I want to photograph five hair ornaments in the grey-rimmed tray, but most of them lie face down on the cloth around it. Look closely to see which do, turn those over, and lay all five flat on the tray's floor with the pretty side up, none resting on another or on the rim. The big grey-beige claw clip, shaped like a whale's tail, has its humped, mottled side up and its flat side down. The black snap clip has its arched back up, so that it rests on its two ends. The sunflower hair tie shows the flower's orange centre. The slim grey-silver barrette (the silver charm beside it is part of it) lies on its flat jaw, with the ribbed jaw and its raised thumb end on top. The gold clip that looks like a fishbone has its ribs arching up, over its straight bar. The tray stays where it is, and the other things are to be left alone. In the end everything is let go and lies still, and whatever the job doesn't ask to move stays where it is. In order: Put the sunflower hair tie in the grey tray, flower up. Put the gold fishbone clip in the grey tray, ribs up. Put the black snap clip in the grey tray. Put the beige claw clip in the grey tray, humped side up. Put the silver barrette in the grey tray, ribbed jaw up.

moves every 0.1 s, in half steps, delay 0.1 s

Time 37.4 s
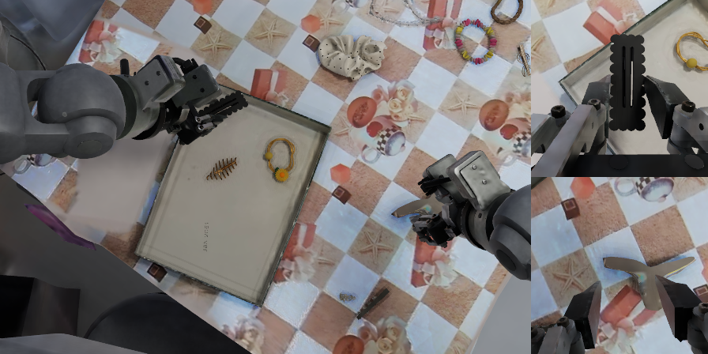C579 R558759286482596521578501562048e617633213 L487759325548584525548499412028e369657292

R542504493497502495500 L506536484498504501490e518502514
R533504493497502495500 L505528488e516496514
R527504491 L503520495501504502490
R515502496e498480509 L501512498
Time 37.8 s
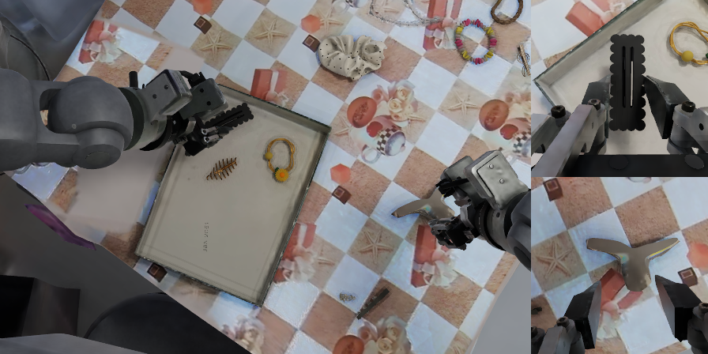C579 R565759285485597518578500562048e617630212 L488765322548585523545498411028e372658294

R510506497e497476521 L498510501
R508508500497498497500 L499512502
R506510500 L500516500
R504510501 L499516498e511494510
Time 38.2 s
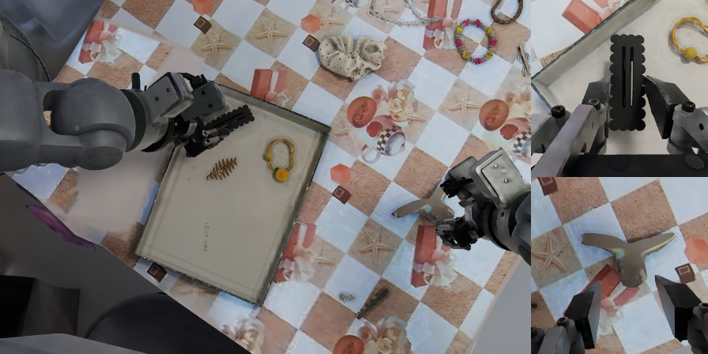C579 R566760285486597517578501562048e617627215 L488767322548584523545499411028e373658295

R503512497 L499514498e509492512
R503512497498502499500e493476535 L497512503502502499490
R503508497e492476533 L499508504
R510502499 L498504501
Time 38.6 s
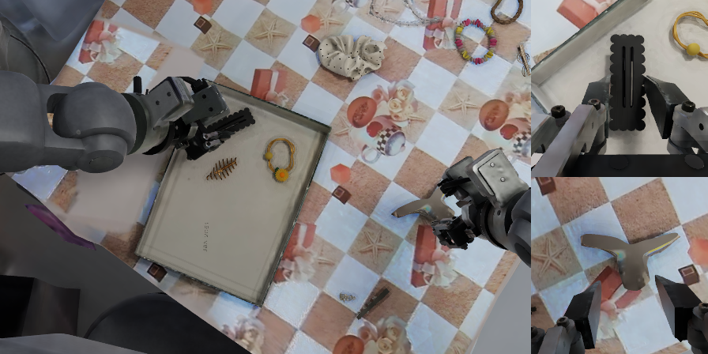C579 R565762285485597517579501561048e616626218 L489769322549584523544499410028e375658296

R506502500
hold
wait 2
R500514500 L499508498
R499528504 L499514498
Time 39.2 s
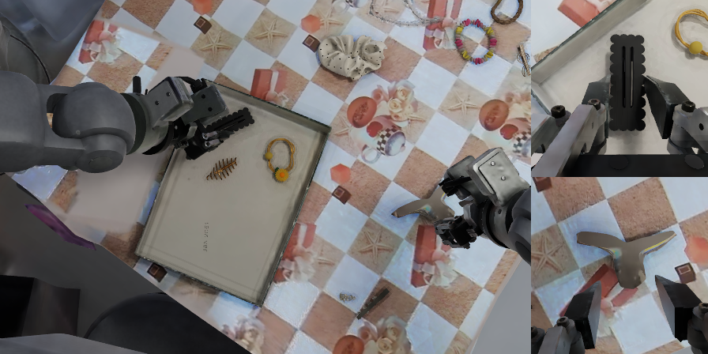C579 R566762285486598517579501562048e615625221 L488769322549584523544499410028e375658296

R499532502 L499516498
R501530504e488492547 L499514498498500501490
R499526504e486488547 L499512498
R504522501 L498512501
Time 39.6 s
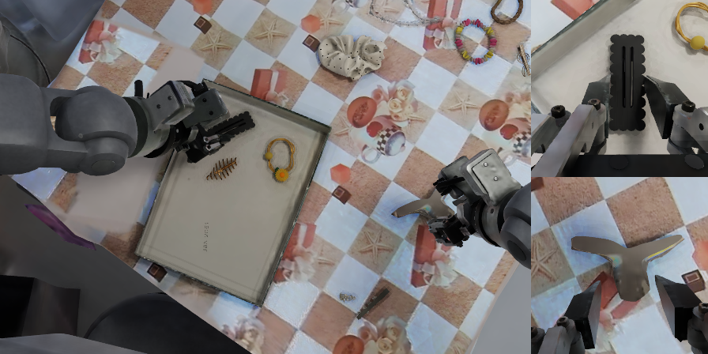C579 R566768286486598517579501561048e614625228 L489772321549584522544498410028e376659296

R502518499 L500510500
R501516498 L500508500
R500510500e490492525 L500504500
R499504502e490486525
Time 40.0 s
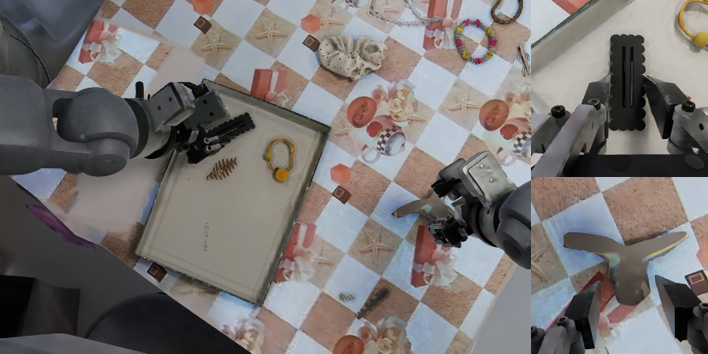C579 R566771286486598516579501561048e613625232 L489774321549584522544498410028e376660296

R504502501499498498470 L500502500500500500514
R504500499499500498470 L500502500500500500512
R500500500500500500479 L500502500500500500509
R498500501500500500487
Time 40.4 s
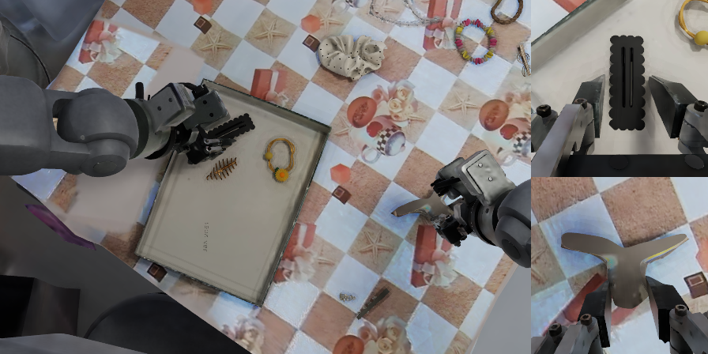C579 R566772287487598516579500562031e612623235 L488774321549584522544498410039e376660296

R498500499500500500487
R499500498500500500487
hold
R500488500 L496486499
R498474501499500502490 L493472498
R483464507498506515490 L495458495502502491500
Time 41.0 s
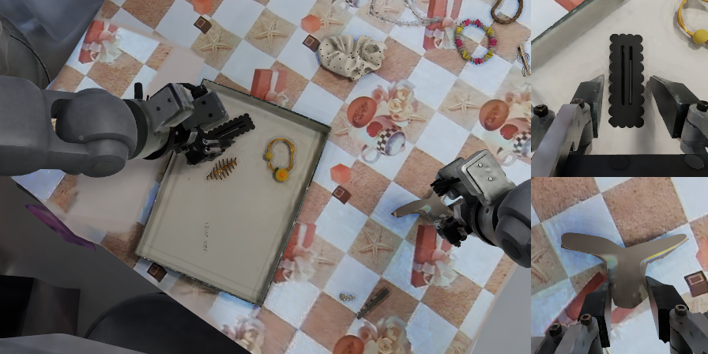C579 R565769286486598516579502562031e612623233 L487772320549585522544498410039e374659295

R472462512497512526490 L497450495502504483500
R463468518496514530490e503492487 L494460491501504479500
R455472527496514532490e500498500 L498470492502504477500
R454478523496514530490 L497478488502504477533
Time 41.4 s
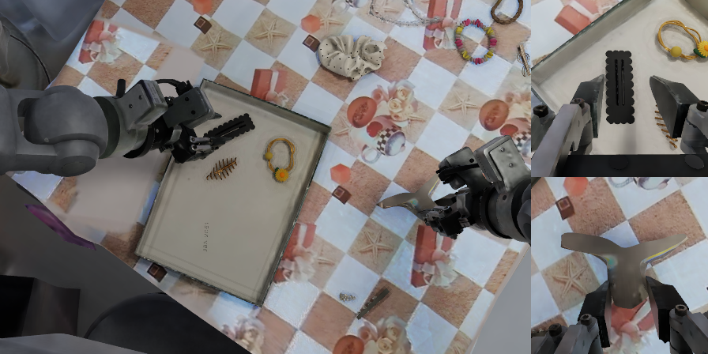C579 R556763288466593514581522554031e613622230 L488763319562576521540493409039e367655290

R452480521494516533490 L495480489502504477533
R449480520494514533490 L495480489502504477524
R454480521494514533490 L494480491503504479507
R450480522494514533490 L494480491501504479500
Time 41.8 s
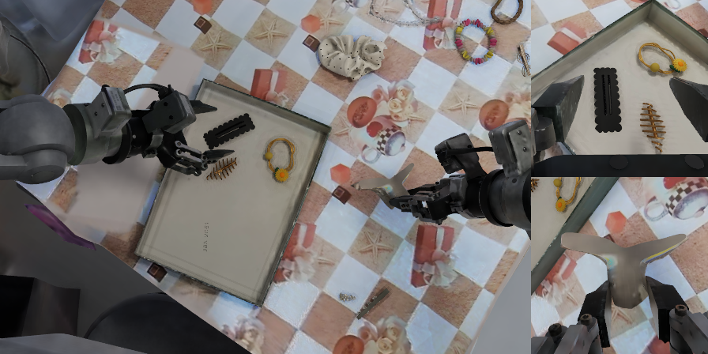C579 R546758291448584514579542545031e613624231 L488758317574564520536488407071e362654285

R452482521494514533490 L494480493500502477500
R449480518494514533490e502536501 L493480496502502477500
R449482518494514533490e502540499 L492482494503504479500
R447480518492516533490 L492482494503504479500
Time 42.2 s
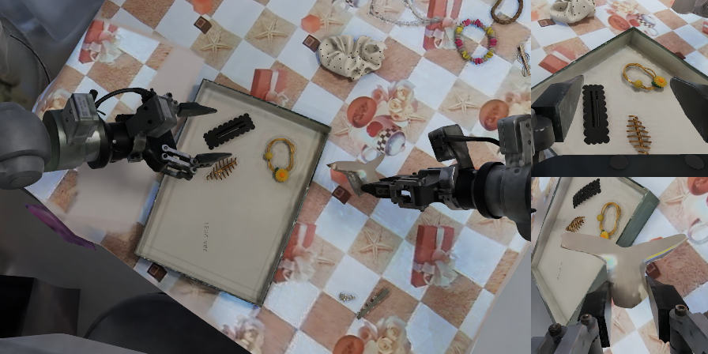C579 R535753295430570517570562535031e613629232 L487752315585550518530483406071e358655280

R451482519492516533490 L492482494503504479500e490514480
R447482518494514533490 L492482494503502479500e493518481
R448484516494514533490 L493478498502502477500
R446482515494512533490 L495480495502504477500
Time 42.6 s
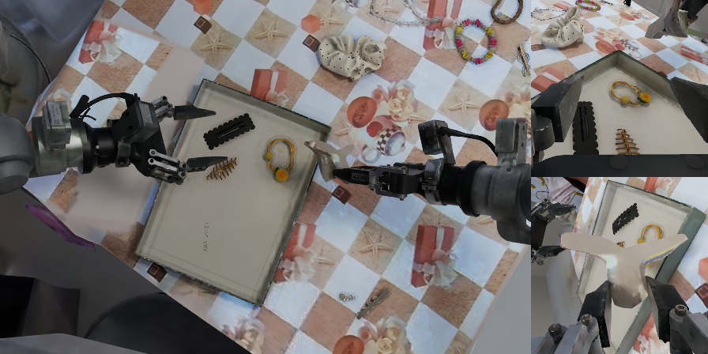C579 R522747299416549523553581523031e612637235 L486746312594532515522480405071e357657277

R448484514492512533490e494550508 L496482499503502479500
R446482517492514533490e491556506 L497480497503504479500
R446482517492516533490 L497480495502504477500e499532482
R444482515494514533490 L495482497502502477500e500538475
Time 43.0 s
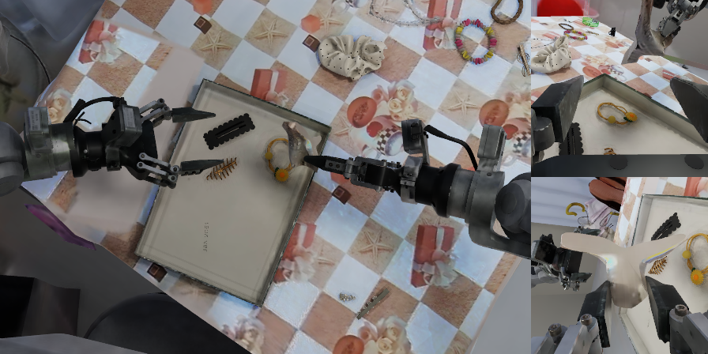C579 R512743303409528531534593514031e610646238 L486741310598515512515478403071e358661276

R449484512494512531490 L495484497501502479500
R467492507495506520490 L496488501501502487500
R475494507498506515490 L502492506504500491500
R476490513498508517490e491534498 L505490503503500489500e502534477
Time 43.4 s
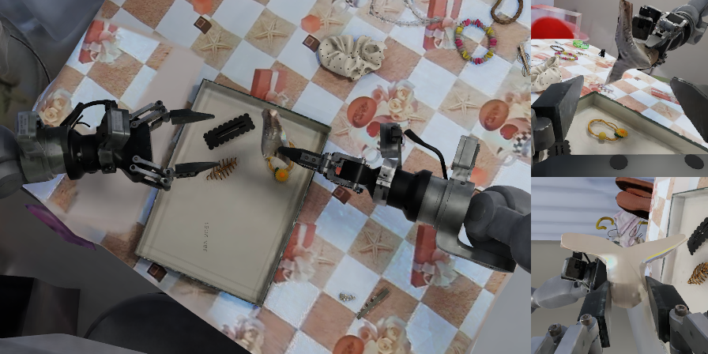C579 R504740305408514536518598509031e607654240 L485738309599503511511478403071e359667273

R474492505498506515490e491534498 L506492500501502489500e500538471
R479492508497506513490 L503494505500500492500
R483492507499504511490 L504494507500500494500
R491496505 L501496504
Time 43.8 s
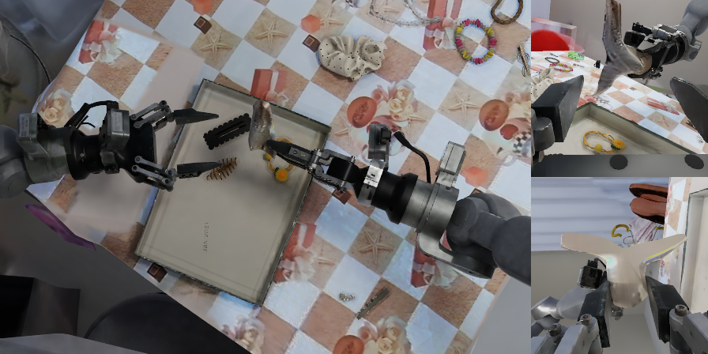C579 R500738306408506539509599506031e606659241 L486737308600496509508478403071e359673270

R493498504500502506490 L505498505501500496500e499526473
R491494506498504509490 L509496504e502534468
R489496505498504509490 L510498508500498494500
R491494505498504509490 L510496508
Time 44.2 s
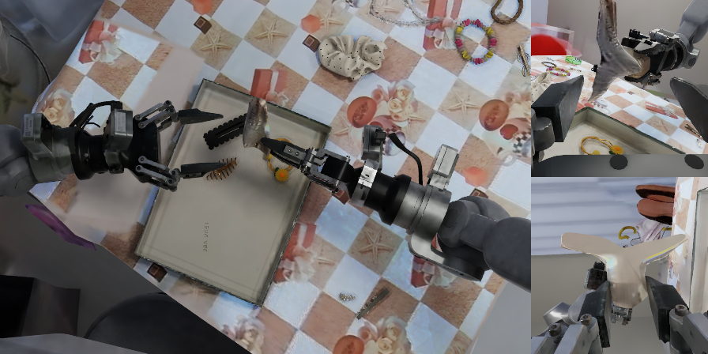C579 R498737307409501541504600505031e605661241 L488736308599493508507478403071e360676267

R493496504500504506490 L510498506
R495498503 L503498505e501516481
R499498504 L501498504e499516482
R501498504 L499496504
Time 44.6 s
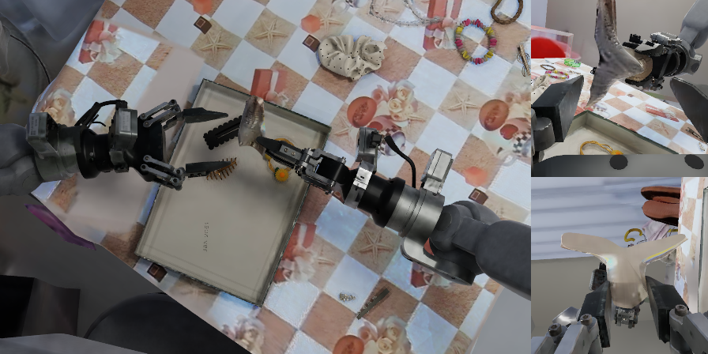C579 R497737307409499543501600505031e604663241 L489736309599493508506478403071e360679266

hold
hold
hold
hold
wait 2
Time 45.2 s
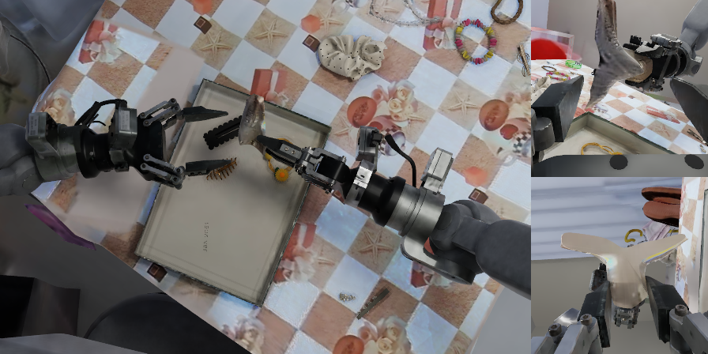C579 R497737307410499543501600505031e604663241 L489736309599492509507478403071e361680265

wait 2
L517500502499500498500
L536498503
L542498501
L538496502e515534479
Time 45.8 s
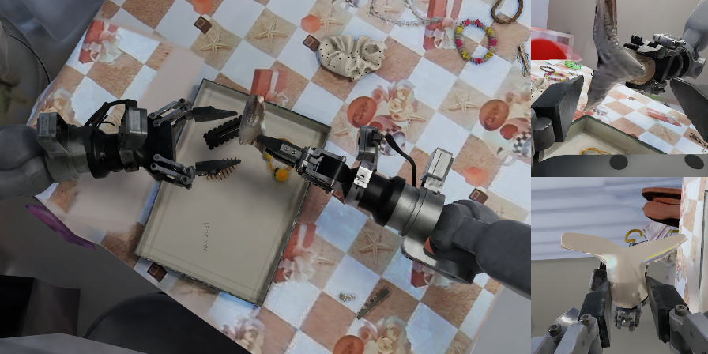C579 R497737307410499543501600505031e604663241 L494736309599492509507478403071e363682265

L533496501e514536474
L528494505
L521496503499498498500
L519498501
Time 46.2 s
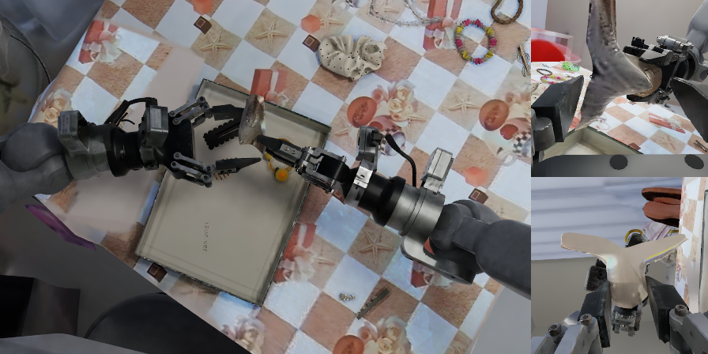C579 R497737307410499543501600505031e604663241 L500736310599492509507478403071e365687262

L512498499e507520481
L508500500e506520476
L501498502499500498471
L501500502499500498471
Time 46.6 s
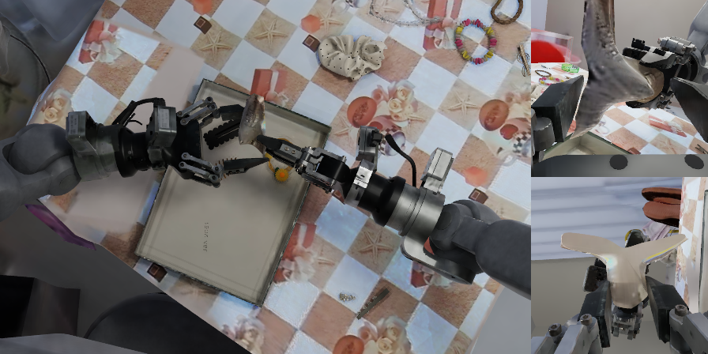C579 R497737307410499543501600505031e604663241 L501736310599491509507477403068e366690260

L501500498500500500479
L503500495500500500482
L503500495500502500482
L501500496500502500482
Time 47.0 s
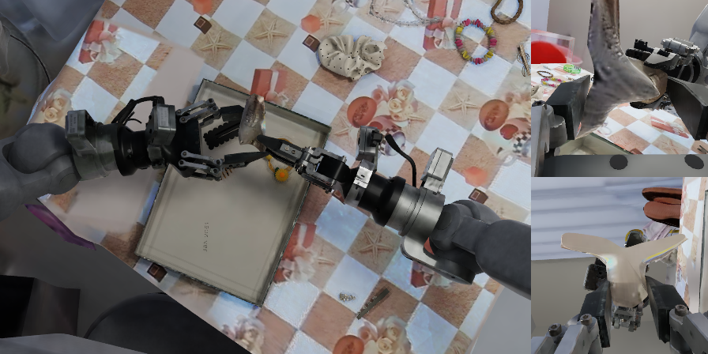C579 R497737307410499543501600505031e604663241 L501736311599491510508477403061e366690260

R500500500500500500514 L501500496
R500500500500500500512
R500500500500500500509
L500500506
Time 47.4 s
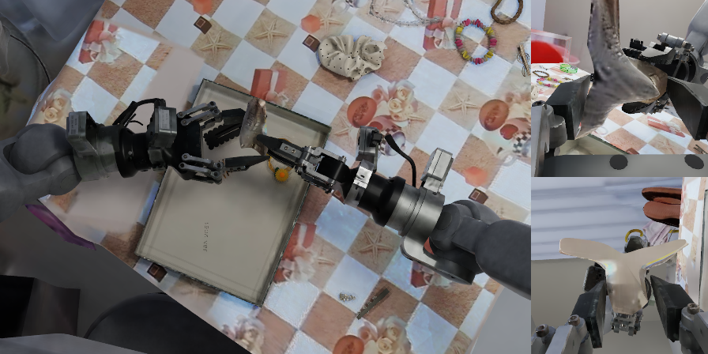C579 R497737307410499543501600505042e604663241 L502735309599491508506477403061e366690260

L500500506
L499500504
L499500504
R513500494 L489500507498498501490
R528500488 L480500512499498502490
R546504479499498498500 L478508504496496516490
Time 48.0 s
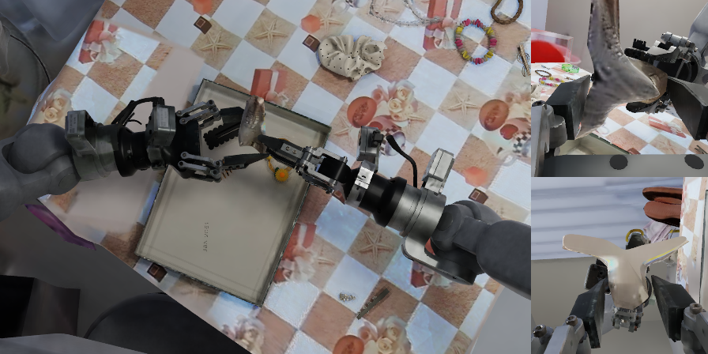C579 R499736307410498543501600505042e605662240 L500736311599492510507477403061e364688259

R555506473500498494500 L482514495492494525490e463468477
R547514469505494480500 L490510480491494527490e464468474
R536518463509490471500e528462457 L496512476489492528490
R531518461512488466535e528462451 L499512473489494528490
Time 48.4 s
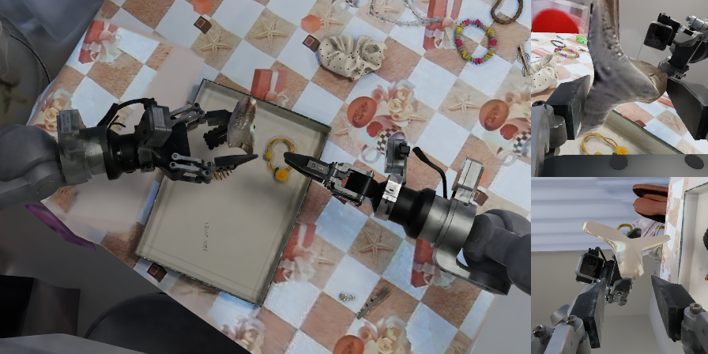C579 R507739301408507539511599508042e609657235 L497741310598512515518473405061e359683257

R534518458512490466535 L500512471489494530490
R534516458512490468525 L500514471489494530490
R533520452510488468508 L501510473489494530490
R533522452510488466500 L501512473489494530490
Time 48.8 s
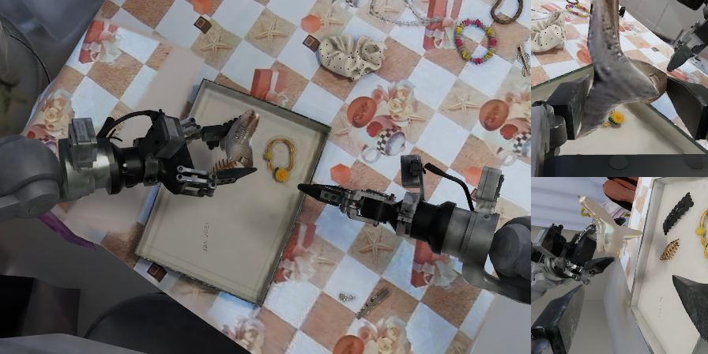C579 R513745292409528532534592518076e613649226 L496746306591536519530471409061e355677256

R533520452512488466500 L501510473489494528490
R533518452512488466500 L501512473489494528490
R533518452510488466500 L500514475489494530490
R531518452510488468500e508482436 L503512474489494530490
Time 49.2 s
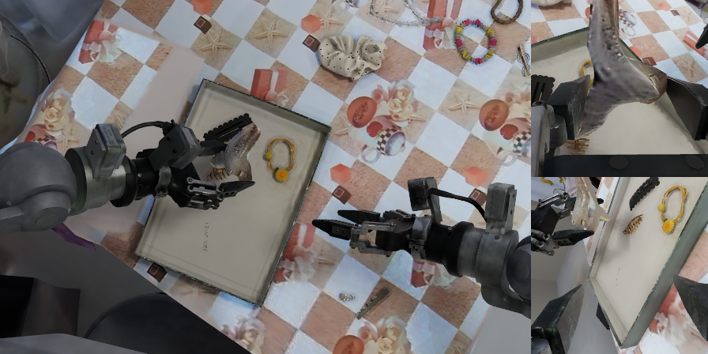C579 R521751282417549527555578530076e616642216 L495752302579558520543472414061e355676257

R529520453510488468500e505486434 L503512474491492529490e525532510
R529520453510490468500 L502512477491492527490e531536516
R528518451510488468500 L502512477489494528490
R528518449510488466500 L501514481489494530490
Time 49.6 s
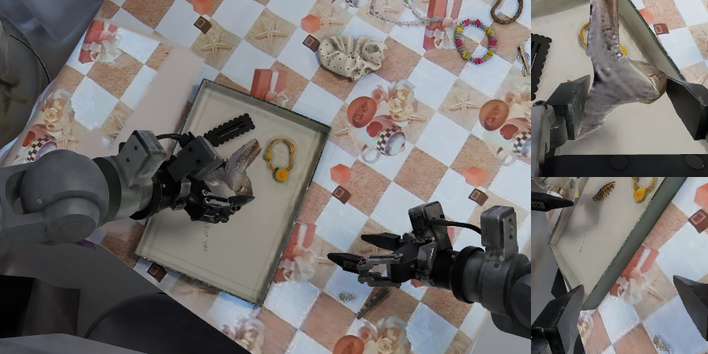C579 R529757271431568524571556543076e617638203 L493758297559579518555477420061e362683263

R528520449510488466500 L503514481491494529490
R523520448510488468500 L499516482491494529490e558488598
R525522448510488468500 L497518482492494531490
R523522446508488469500 L496520486492494531490
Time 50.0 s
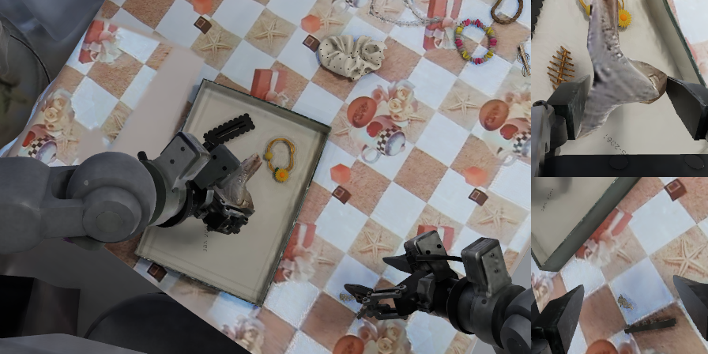C579 R536762262449582525578532554076e617636194 L493762293539591514565484426061e373685276

R519518449505490474500 L498518484492496525490e564500561
R510512460504492482500 L497514495495496520490e547490552
R508516469504494482500 L495516497495496518490
R508520475504494482500 L497516497496496518490
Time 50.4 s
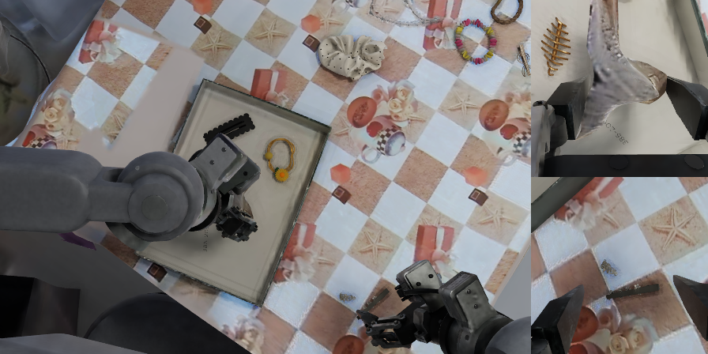C579 R541766256463589527579515560076e616635190 L492766290523597510570491429061e385685287

R501516473502492485500 L497516497496496516490e544484542
R502514477503494487500 L499512496495498512490e538470548
R497510482500496492500 L496508507501500510490
R494510487498496494500 L497510503500498506490
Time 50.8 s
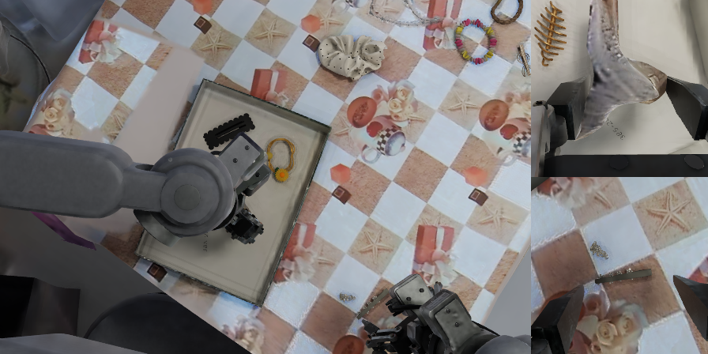C579 R542768253470591528578506563076e616635192 L492768289515599507571495430061e392683293

R495512495501496496500 L499512498498498507490e523474531
R495514495501496496500 L498514501498498507490e529464540
R497514495500498494500 L498512507500500506490
R497512495500498494500 L495512503500500506490
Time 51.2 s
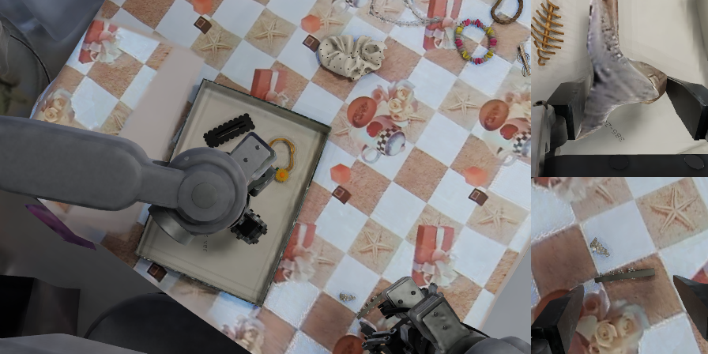C579 R542771253474592529577501564076e617637196 L492771289510599506573497431061e397679298

R494508491 L498506501e515482519
R495504491 Le509480516
R498502492e500504492 L497500505
R498502494
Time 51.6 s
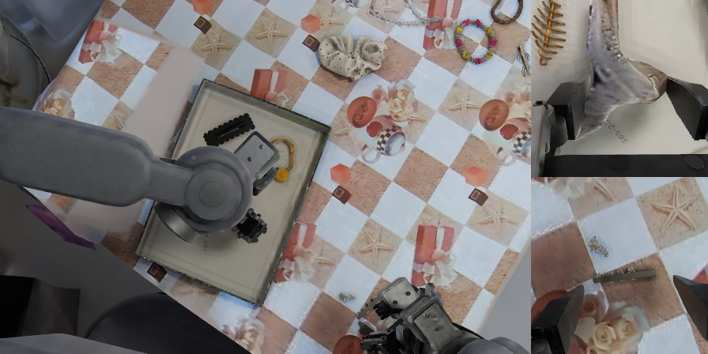C579 R542772253475592529576500565076e617638198 L491771289508599506573498431061e399677300

R499500496
R499500496
hold
hold
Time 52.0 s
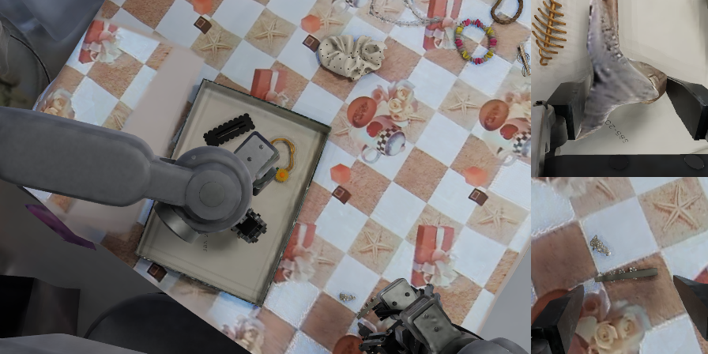C579 R541772252475593528576500565076e617638198 L491771289508599506573498431061e399677300

hold
hold
hold
R497510503 L500506500
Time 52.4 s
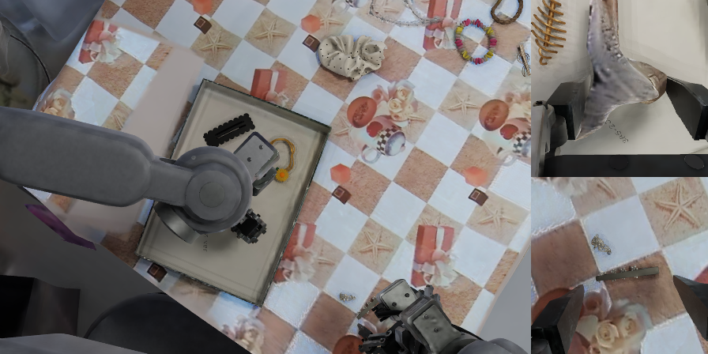C579 R541772252475593528576501565076e617639198 L491771289508599506572498431061e399677300

R495522505 L499514498
R494526508500498500500 L499518496e515476519
R495524505 L498516494e519468526
R497518505 L497510503
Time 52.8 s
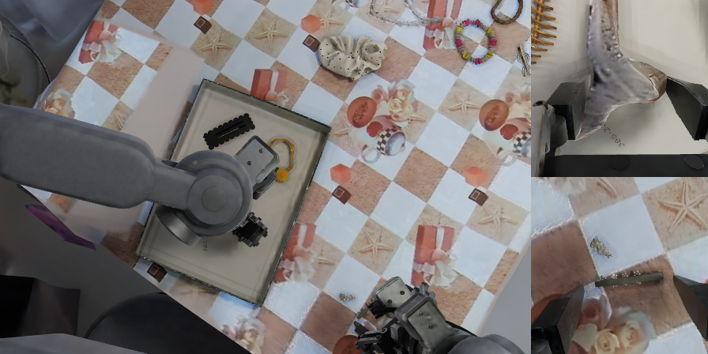C579 R540775253475593528576501565076e617641202 L492774288509599505573497431061e400675302

R497516505500498500500 L496510501
R499510504 L499506498e512478515
R501506502 L499504498e515472519
R500504500500500500474 L497500505501500502514
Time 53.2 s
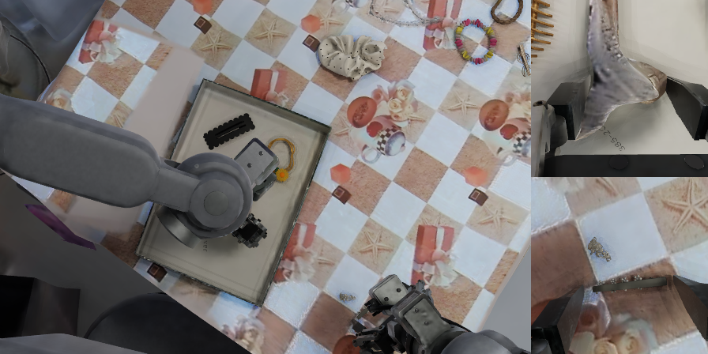C579 R540778254474593528575501566076e617642205 L492776288509599505573497431061e402672304

R500502500500500500474 L497502503498500501514
R501502502500500500481 L500500500500500500511
R502504499499500498493
R503504497499500498495
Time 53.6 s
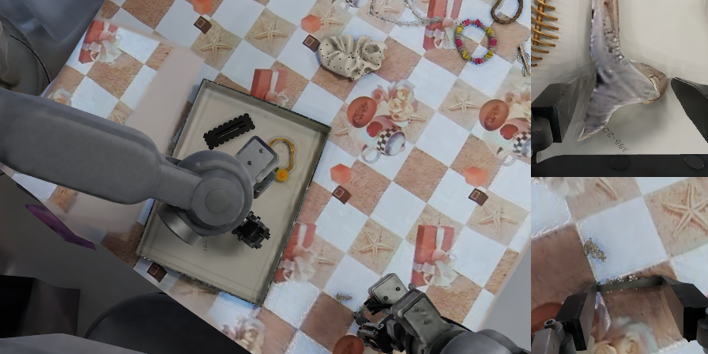C579 R539777254474592528575501566056e617643205 L491776288508600506573498432073e403670306

R503504497500500500495
R503504497
R503492495498500501506 L499486498
R503480495 L499470498
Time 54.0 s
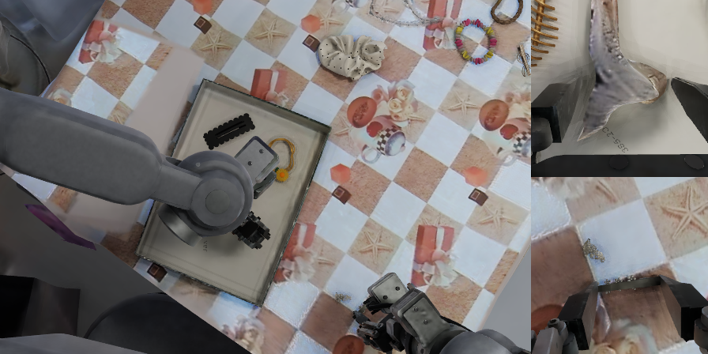C579 R539777254474592528575501566053e617642204 L491775287508600505573498431073e403669306

R492466508495506514500 L498446501
R480460520493512527500 L498432501501500496500e488450516
R483464536493518529514 L501448504502504483500e458450505
R482470540491518529500 L498468509501506475500
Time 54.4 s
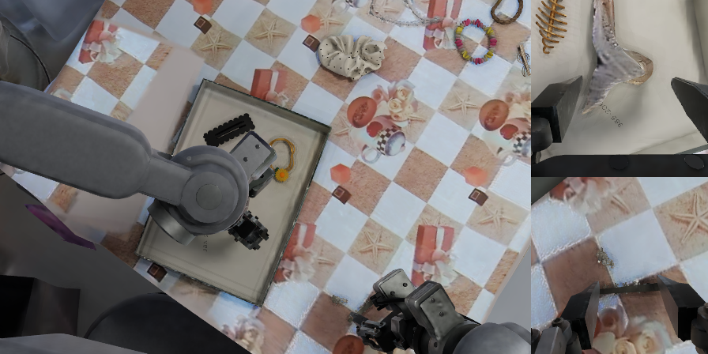C579 R535770255461589524578518560054e617639200 L492764288514599506572494431073e398663306

R477472539492516531496 L490482503501506473460
R480474541492516531489 L495482503500506471460
R479476537490518532490 L492484500498506469468
R477476539490518532500 L491486505500506469487
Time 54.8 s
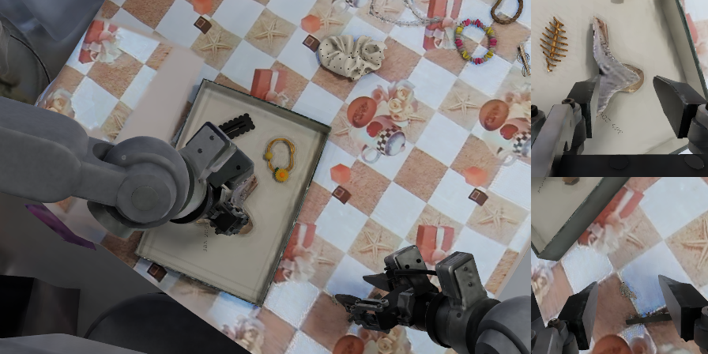C579 R529764261443579522578542547051e617639200 L492759290536593505565479427035e381658300

R475478538492516531500 L490486503500506471500e428472455
R474478536492516531500 L492486502500506471500e437474457
R475478532490516532500e498520515 L491484506500506471500
R475480532490514532500e498524515 L490486509499506471500
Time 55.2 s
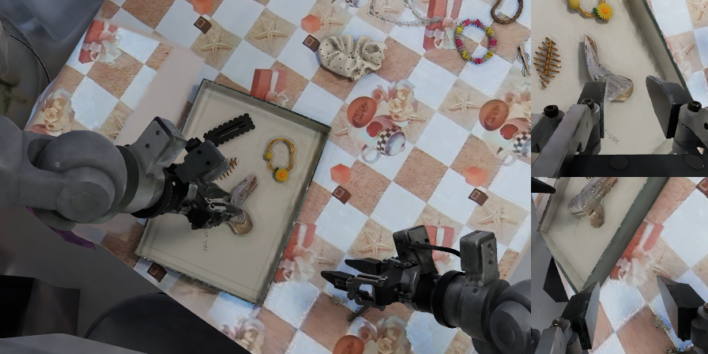C579 R523759267428565525569564533051e617641204 L491755290557582503554465423033e367654290

R473480532490516532500 L490490511500504471500
R473480530488516532500 L489492513500504471500
R472480528488516532500 L488492508499504471500
R473480530490516532500 L487492514501504473500
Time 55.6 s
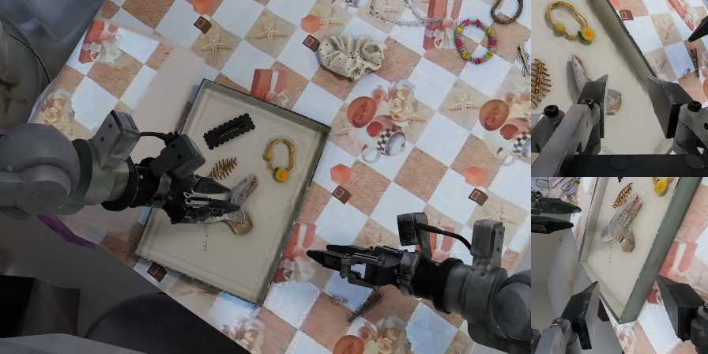C579 R517754273418550528556580520051e617645207 L491751291573568500542455421033e359651283

R472480528490516532500 L487492512501504473500
R472480528490516532500 L489492513500504471500
R470480529488516532500 L487494514500506471500
R470480529488516532500 L487494514501506473500e496522485
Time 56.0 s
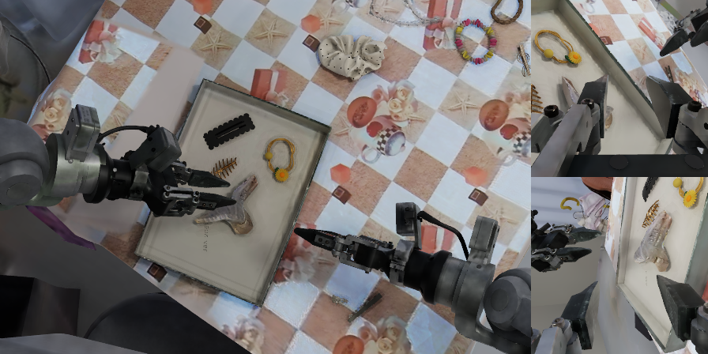C579 R510748280412530536534594505051e615652214 L490746292588547495524446419032e356652278

R470480527490514532500 L488494516501504473500e499526488
R470480527490514532500 L490492517502504470500
R470480527488516532500e486546508 L490494517502504470500
R467480525488516532500e483550505 L490494515500504471500
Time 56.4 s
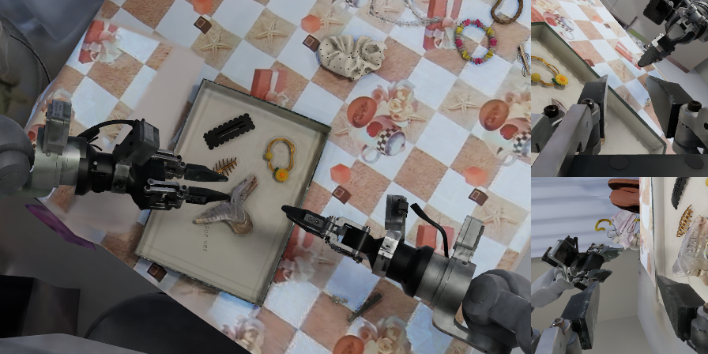C579 R505742286411512545510599494051e612659218 L489742294596526491507444418033e357657277

R468478527488516534500 L490494515501504473500
R469478525490514532500 L492496515501504475500
R481488513495508518500 L493500512500502485500
R484490510495508514500 L499502511501502487500
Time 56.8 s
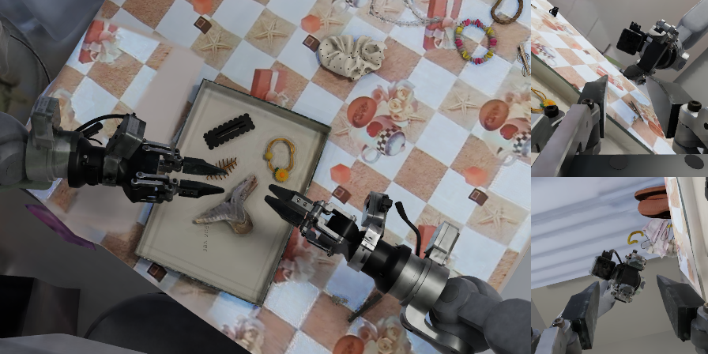C579 R499738290415498553489599487051e609668220 L487740295599508487494443418032e361664279

R486488516494510516500 L504494507502502483500
R481488513495508518500 L506500507501502487500e513536494
R487490512495506514500 L502502506501502489500e508532490
R492494508498504507500 L502500508502500491500
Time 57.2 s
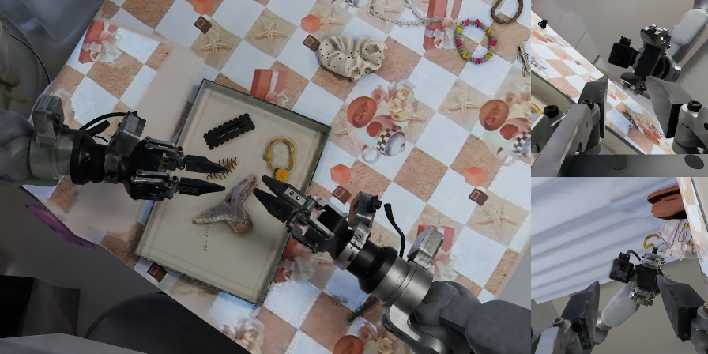C579 R497736293419491558478596484051e607671221 L488738296599499485487445418033e363669279

R493494506500504506500 L505502505501500496500
R493494506498504509500 L509500504501500496500
R494496508496504509500 L511498503500500494500
R494494508498504509500 L511500501500500494500
